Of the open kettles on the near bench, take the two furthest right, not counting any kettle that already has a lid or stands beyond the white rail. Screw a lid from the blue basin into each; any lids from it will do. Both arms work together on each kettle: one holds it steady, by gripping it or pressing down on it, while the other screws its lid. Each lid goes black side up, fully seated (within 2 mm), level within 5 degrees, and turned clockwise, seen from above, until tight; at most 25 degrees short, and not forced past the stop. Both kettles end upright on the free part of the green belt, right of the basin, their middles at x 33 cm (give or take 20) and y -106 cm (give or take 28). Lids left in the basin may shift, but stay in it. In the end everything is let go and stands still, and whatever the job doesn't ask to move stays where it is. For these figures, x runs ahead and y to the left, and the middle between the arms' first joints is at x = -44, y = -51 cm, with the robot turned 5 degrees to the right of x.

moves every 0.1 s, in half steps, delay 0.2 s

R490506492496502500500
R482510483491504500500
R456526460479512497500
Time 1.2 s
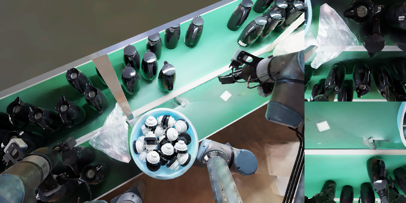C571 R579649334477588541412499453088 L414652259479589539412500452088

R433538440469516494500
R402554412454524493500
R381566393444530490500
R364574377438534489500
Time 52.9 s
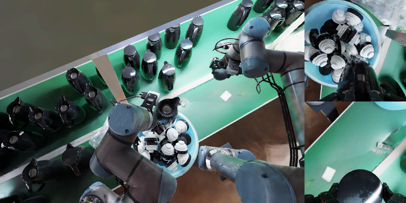C571 R591683354500600499405500531078 L507664290526594522434500575019

R690498641 L663528722500488500490
R690498641 L662540719500486500490
R690498641 L663558713501484498490
R691498639 L664572709501484498490
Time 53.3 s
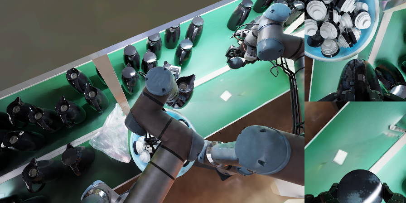C571 R613683372500600499405500531078 L527666317525594523431500572019

R678498630 L664584704501482498490
R664498620 L663590702503482499490
R632498596 L661594701502482501490
R605498574 L660596700502482501490
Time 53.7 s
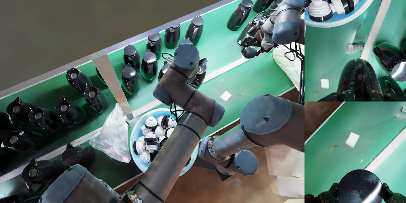C571 R635683389500600499405500531078 L546674343523594525426501567019

R570498547 L646602692501482498490
R544498529 L632608684501482498490
R525498513 L607616671501482498490
R512498507 L585620661504484497490
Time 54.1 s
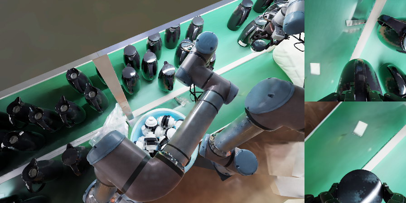C571 R648683398500600499405500531078 L565686367521594527421500561019

R506498501 L561618643504484497490
L543612629504486497490
L526592601504488497490
R497498496 L519572577503492499490
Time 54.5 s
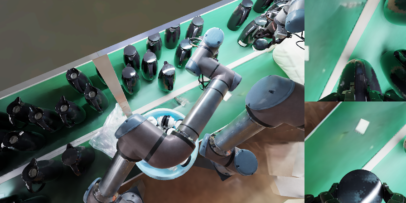C571 R651683400500600499405500531078 L576699384520594529418500557019

R496498498 L511546551503494499490
R496498498 L506526531
R496498498 L502512517
L500504509
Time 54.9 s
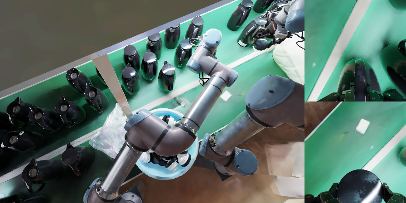C571 R651683400500600499405501531078 L580710396519593531415500553019

L500500504
L498498504
L498496504
hold
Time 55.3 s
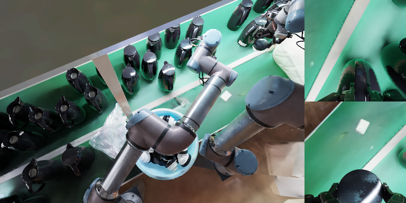C571 R651682400500600499405501531078 L580712398519593531415500552019

hold
hold
hold
hold
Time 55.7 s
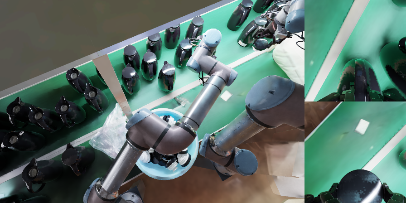C571 R650682400500600499405501531078 L580711398519593532415500552019

hold
L500506500
L497510501
L496520503
L495530504
L495536504497502501490
L495540504
L496534503
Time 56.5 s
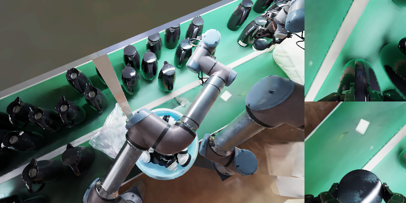C571 R651682400500600499405501531078 L580713399519593532414500552019

L498528504
L499518502
L500514500
L500508500
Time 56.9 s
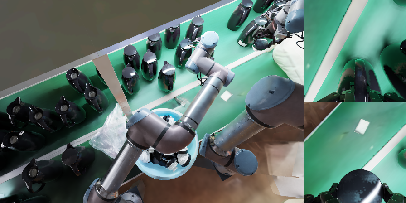C571 R651682400500600499405501531078 L579716399519593531415500552019

L500506500
L500504500
L500504500
L500504500
L500504500
L500504500
L501504498
L501504498
L501504498
L501504498
L499504497
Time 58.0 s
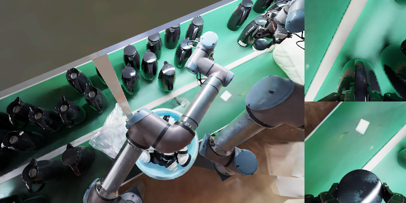C571 R651682400500600499405501531078 L579717399519593531415500553019

L499502497
L499500497
R491502504 L499500497500500500514
R482502508 L499500497500500500514
R455504519 L499498497504500497514
R433506531 L499498497507500495514
